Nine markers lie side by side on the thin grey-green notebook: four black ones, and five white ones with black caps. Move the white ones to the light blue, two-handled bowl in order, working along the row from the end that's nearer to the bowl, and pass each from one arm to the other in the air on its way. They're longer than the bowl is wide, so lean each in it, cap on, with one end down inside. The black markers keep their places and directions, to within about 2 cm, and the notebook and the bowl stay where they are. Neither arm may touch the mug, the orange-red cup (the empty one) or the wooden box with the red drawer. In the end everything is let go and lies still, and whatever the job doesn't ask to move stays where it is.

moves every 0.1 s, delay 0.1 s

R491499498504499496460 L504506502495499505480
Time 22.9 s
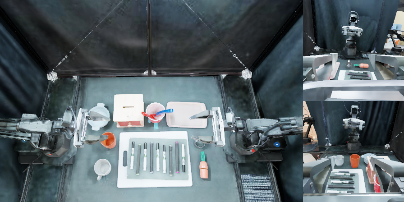C565 R535688307400502498502501400062 L457686306600496500501509600062

R482498496507498492460 L507512505491498511480
R472493494511496489471 L510514507488497514488
R467491492513496488491 L510510509487496514500
R465493492515495487500 L509509509488495513500
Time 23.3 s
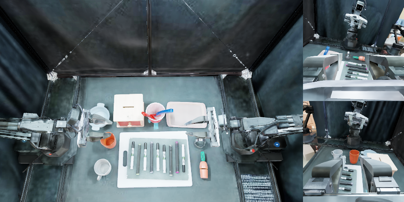C565 R529689306401514496505510401022 L459692307599510502496521598043

R464493491515495487500 L508509508488495513500
R464494492515494487500 L506508509488494513500
R464495492515494487500 L505507508487493513500
R465497492514494488500 L504506509488493512500
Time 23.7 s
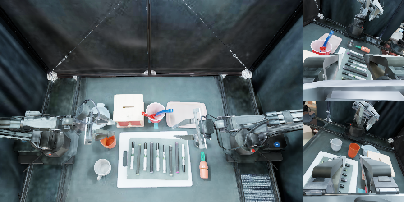C565 R517690303406533494516528405021 L460698309596529505485535592043

R466498491513494488500 L503507509489492512500
R466498492513493488500 L502506509489492512500
R467498492514493488500 L502506508489492512500
R468501493513493488500 L501505509489491512500
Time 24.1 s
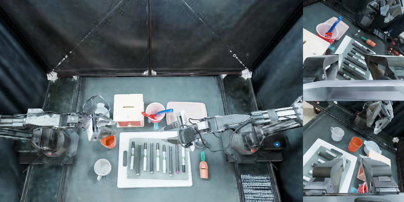C565 R505694300414550494530541414021 L461704312589546508469546583043

R469502492513493489500 L500505508489491512500
R470502493513492489500 L498504508490490512500
R471502493513492489500 L497503508490490511500
R472503493513492489500 L496502508490490511500
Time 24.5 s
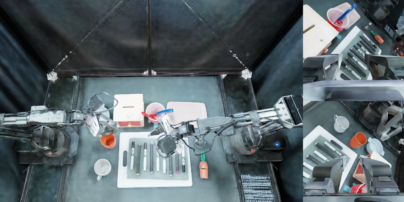C565 R495700297425566496546549426021 L459708314579561510452551571043

R473505492513492489500 L496503508490489511500
R475506492513492489500 L496501508490488511500
R476506493513492489500 L495501507491489511500
R477507493512491489500 L494500508492489511500
